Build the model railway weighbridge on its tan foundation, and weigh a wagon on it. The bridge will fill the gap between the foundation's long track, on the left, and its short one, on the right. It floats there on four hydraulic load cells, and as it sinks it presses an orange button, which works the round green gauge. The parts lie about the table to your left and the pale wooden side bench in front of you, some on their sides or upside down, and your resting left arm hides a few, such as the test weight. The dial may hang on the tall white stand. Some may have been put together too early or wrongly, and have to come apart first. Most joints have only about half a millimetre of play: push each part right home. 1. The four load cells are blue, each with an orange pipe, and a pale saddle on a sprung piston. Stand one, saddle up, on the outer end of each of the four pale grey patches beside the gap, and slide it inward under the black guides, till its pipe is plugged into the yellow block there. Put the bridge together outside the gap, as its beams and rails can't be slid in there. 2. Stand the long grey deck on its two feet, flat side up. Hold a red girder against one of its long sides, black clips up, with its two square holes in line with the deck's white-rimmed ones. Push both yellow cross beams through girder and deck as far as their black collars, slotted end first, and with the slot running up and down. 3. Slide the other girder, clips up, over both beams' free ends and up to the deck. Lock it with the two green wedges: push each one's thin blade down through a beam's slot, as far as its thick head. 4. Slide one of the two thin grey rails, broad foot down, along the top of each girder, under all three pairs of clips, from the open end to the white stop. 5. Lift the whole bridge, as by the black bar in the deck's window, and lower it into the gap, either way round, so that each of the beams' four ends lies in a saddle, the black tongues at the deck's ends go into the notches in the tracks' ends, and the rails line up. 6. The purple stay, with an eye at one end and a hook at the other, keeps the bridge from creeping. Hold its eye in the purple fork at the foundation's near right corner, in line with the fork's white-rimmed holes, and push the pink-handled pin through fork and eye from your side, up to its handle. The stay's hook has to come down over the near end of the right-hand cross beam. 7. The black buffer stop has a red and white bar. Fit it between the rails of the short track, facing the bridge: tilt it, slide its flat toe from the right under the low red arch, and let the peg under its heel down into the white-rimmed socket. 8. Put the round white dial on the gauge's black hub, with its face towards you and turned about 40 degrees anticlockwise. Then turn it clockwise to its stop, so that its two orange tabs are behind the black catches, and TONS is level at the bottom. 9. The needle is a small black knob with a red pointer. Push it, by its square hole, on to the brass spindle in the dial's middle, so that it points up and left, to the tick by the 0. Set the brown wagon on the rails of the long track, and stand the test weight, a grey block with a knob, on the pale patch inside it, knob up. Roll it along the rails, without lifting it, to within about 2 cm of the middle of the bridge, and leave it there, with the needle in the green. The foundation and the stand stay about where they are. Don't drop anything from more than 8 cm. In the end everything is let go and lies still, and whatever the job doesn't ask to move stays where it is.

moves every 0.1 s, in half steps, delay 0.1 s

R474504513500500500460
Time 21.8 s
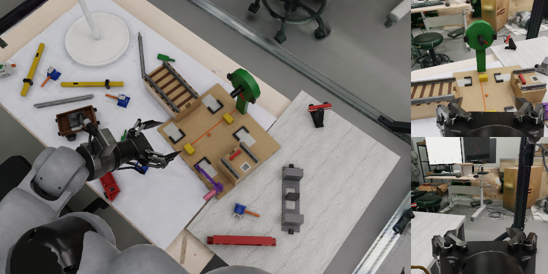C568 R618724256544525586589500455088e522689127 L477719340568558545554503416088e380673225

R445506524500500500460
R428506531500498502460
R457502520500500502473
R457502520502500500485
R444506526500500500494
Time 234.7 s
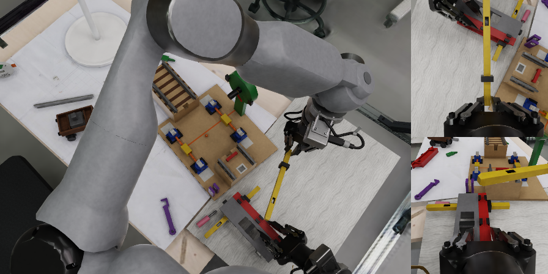C568 R531745286451562561576497564030e550708155 L552724324486599494410490542012e489594327

L551500479504520489490
L561500479508526488490
L549498477505522491490e508530511
L548498482506520489490e499536518
L563500479508524485490
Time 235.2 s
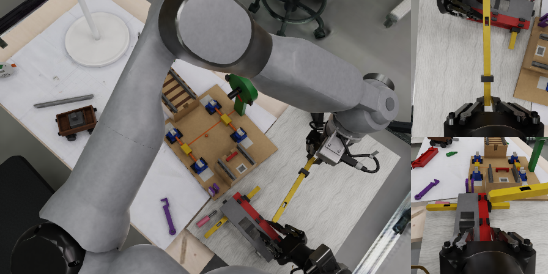C568 R531745286451562561576497564030e550708155 L565724320494600502419494559012e492598327

L550498473504520489490
L545510478505520491490e515534506
L558522484508524488490e518548509
L545520476503518491490
L519538483501508496490
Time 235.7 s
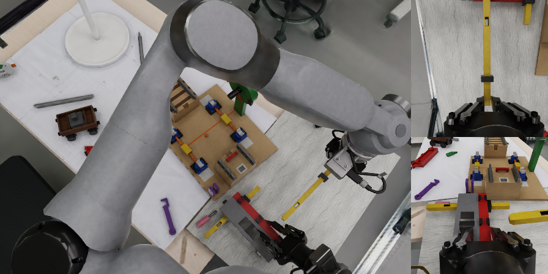C568 R531745286451562561576497564030e550708155 L579726315506599508432498573012e496606329

L507560493
L498578490e511574514
L499552496e499566518
L502544486
L508542485
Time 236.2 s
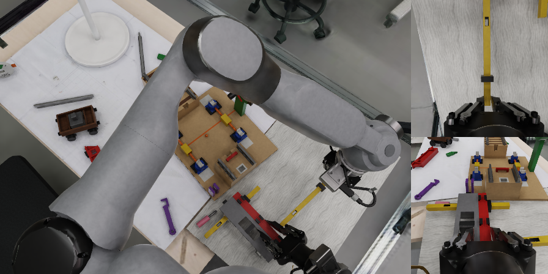C568 R531745286451562561576497564030e550708155 L580739313507599509434498575012e498618330

L503546483
L502540489e499554506
L501528496e492554512
L501524492
L504518499
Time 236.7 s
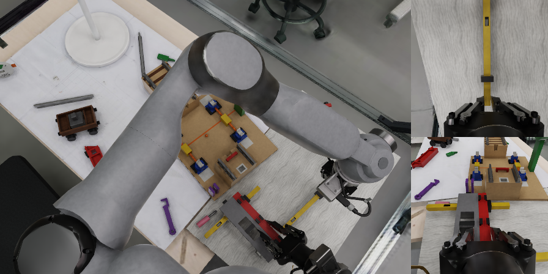C568 R531745286451562561576497564030e550708155 L581749310507599509434498575012e500628331

L502516502
L502516502e493534505
L500516502e489538508
L499514496
L500512498
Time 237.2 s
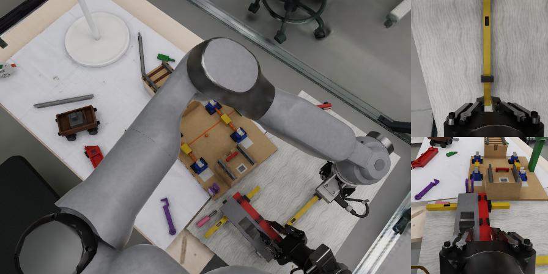C568 R531745286451562561576497564030e550708155 L581752310507599509434498575012e499634332

L500510500
L500508500
L500504500e496512503
Le496512503
hold
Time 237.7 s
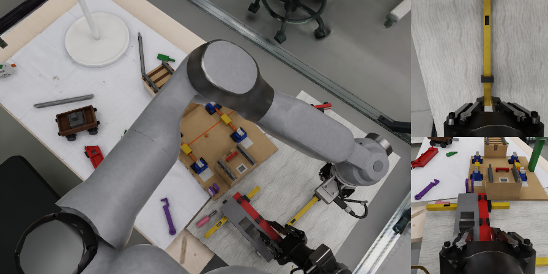C568 R531745286451562561576497564030e550708155 L582754310507599509434498575012e499635332

L493484497497500505490
L488466492493500507490
L500470498
L502488502
hold
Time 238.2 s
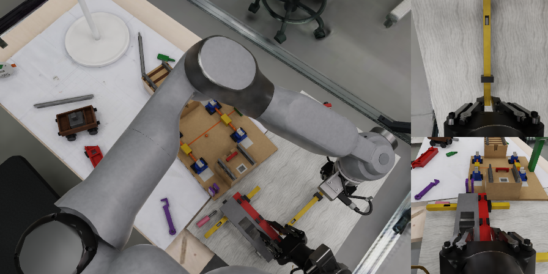C568 R531745286451562561576497564030e550708155 L580749309504600506434498575012e498634332

hold
hold
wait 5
R500500500500500500507 L500500498500500500507
L497500494498502500500
L492500489
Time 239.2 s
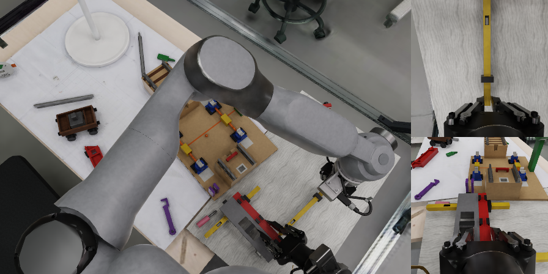C568 R531745286451562561576497564030e550708155 L580749308504600506434498575012e498634332

L487500486
L485500486
L485498486
L486498488e489510506
L486498488e489512506
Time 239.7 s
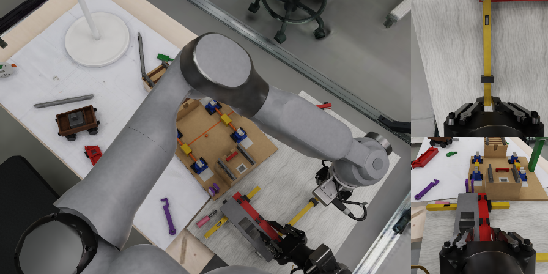C568 R531745286451562561576497564030e550708155 L577749305504600505434499575012e496634333

L490502490
L492500491
L492500491
L490500491
L490500491
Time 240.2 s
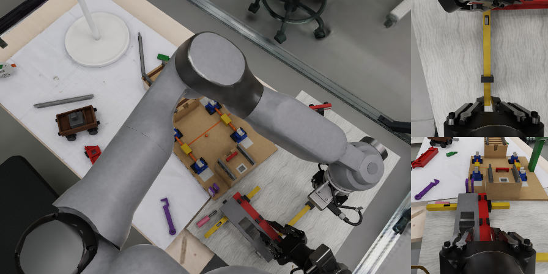C568 R531745285451562561576497564030e550708155 L574749303504600505434499575012e494635334

L490500490
L490500488
L490500491
L495500495
hold
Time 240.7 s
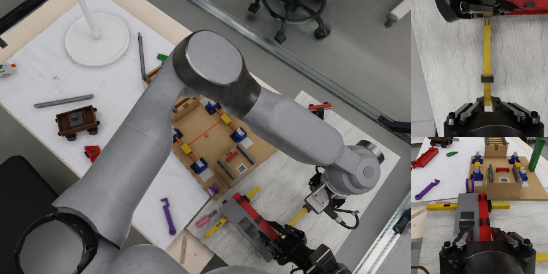C568 R531745285451562561576497565030e550708155 L572749301504600505434499575012e493635335

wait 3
L498500498
hold
L490500491498500502500
L485500486497500505500
L483500485495500507500
L481500485495500507500
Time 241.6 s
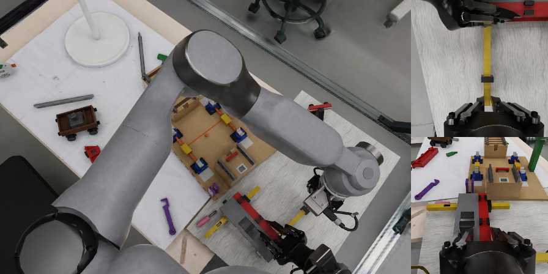C568 R531745286451562561576497564030e550708155 L570749299502600503434499575012e493635335

L490498491
L492498489496502503500
L490498490496502503500
L490498490497500505500
L493500493
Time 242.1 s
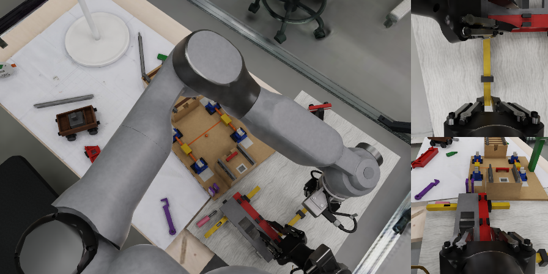C568 R531745285451562561576497564030e550708155 L567749296498600500434498575012e493635335

L497500494
L495500493496500503500
L490500491
L493500493496500503500
L495500495
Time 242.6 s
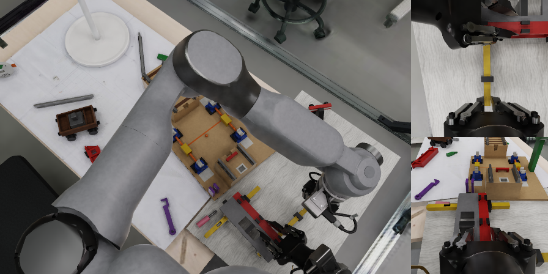C568 R531745285451562561576497564030e550708155 L565749295495600498434498575012e493635335

hold
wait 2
L500500498
L497498496502500498500
L490498491500500502500
L485500484495500507500
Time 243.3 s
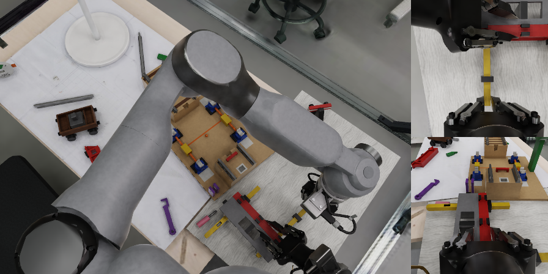C568 R531745285451562561576497564030e550708155 L564749294495600498434498575012e493635335

L485500484493500507500
L485500486493500507500
L483500485495502507500
L488500488497500505500
L490500490495500505500
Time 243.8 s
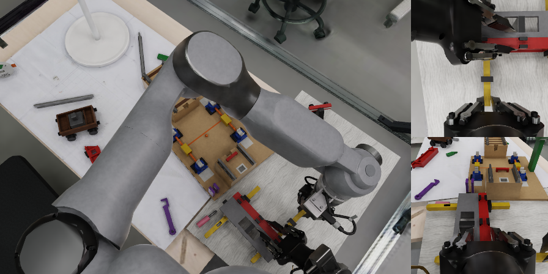C568 R531745286451562561576497564030e550708155 L560749291489599493434498575012e493636335

L493500493
L495500495
L492500491496500503500e506490497
L490500490495500505500e508490497
L493500493
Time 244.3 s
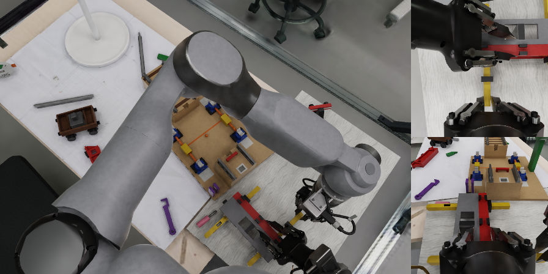C568 R531745285451562561576497564030e550708155 L558749289486598490434498575012e493635335

L495500497
L497500496
hold
hold
R500500500500500500490 L498500498502500500490
L497498496
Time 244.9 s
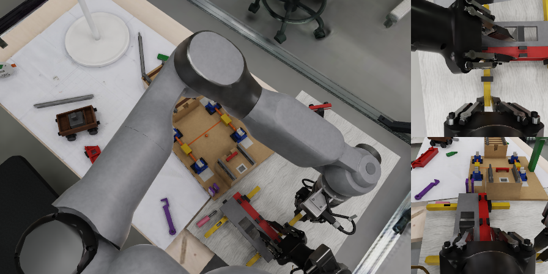C568 R531745285451562561576497564030e550708155 L557749288485598489434498575012e494635335

L492500491498502502490
L488500488495500505490
L483500485493500507490
L484500487495500507490
L492500491
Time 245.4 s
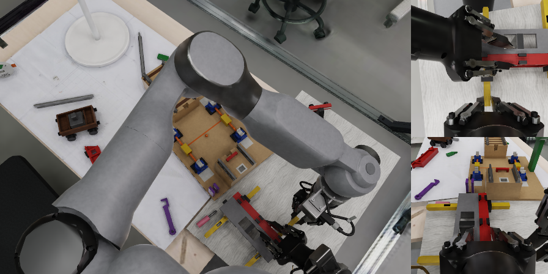C568 R531745285451562561576497564030e550708155 L555748286482597486435498576012e494635335

L493500493496500503490
L490500491495500505490
L488500490495500505490e506492497
L492500491e508490497
L493498493497500505490
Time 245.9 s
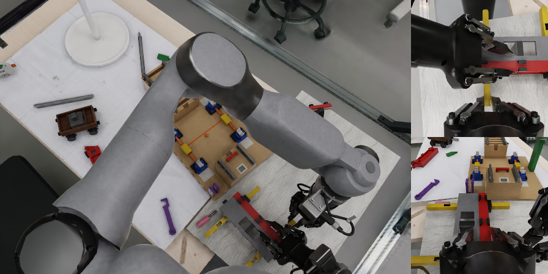C568 R531745285451562561576497564030e550708155 L552748284478596483435498576012e494635334

L490498490497500505490
L495500495
L495500495
L497500496
L497500496
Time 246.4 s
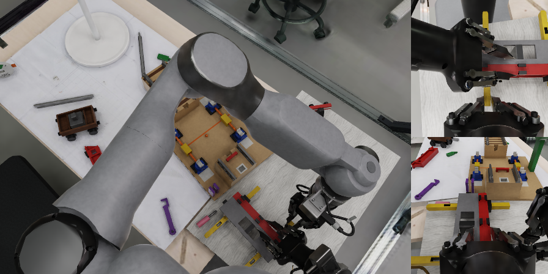C568 R531745285451562561576497565030e549708155 L551748283476596482435498576012e495634334

L497500496
L497500496
L497500496
L497500496
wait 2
L500500498498500502514
L500500498498500502510
L500502500500500500507
L503500508
L501500508
L503500506
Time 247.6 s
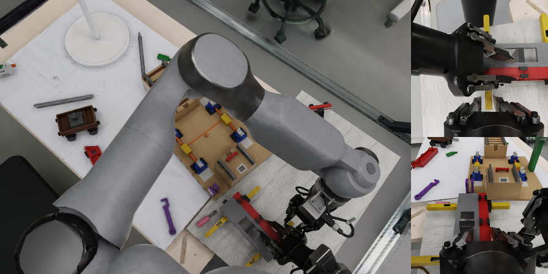C568 R531745286451562561576497564030e549708155 L550748282476595481435499576021e495634334

L508474511
L513448514
L518426513500500498525
L514418508500500498525
L509410503500502498517e495424495
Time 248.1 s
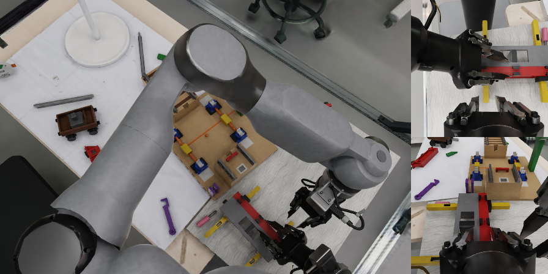C568 R531745286451562561576497564030e549708155 L552738284475595481434498575035e494628334

L506404501e494414491
L503402506
L501404504
L502402500
L504402499e486414476
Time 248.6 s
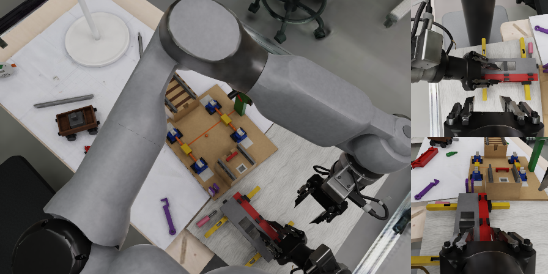C568 R531745286451562561576497564030e549708155 L553713284475595481435498576045e491611333

L504442499e494436479
L503482508
L496502501
hold
hold
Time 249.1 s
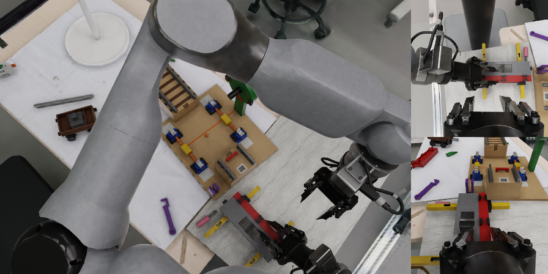C568 R531745286451562561576497564030e549708155 L553703284476595481435499576045e489601331

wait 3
L498502500e498500500
L497502507498494500500e491502506
L493504517496488499500e476506514
L487506529493484497500e462510525
L480510536491480497500e450514529
L475512541489476498500e441518532
L469514546489470498500e429522534
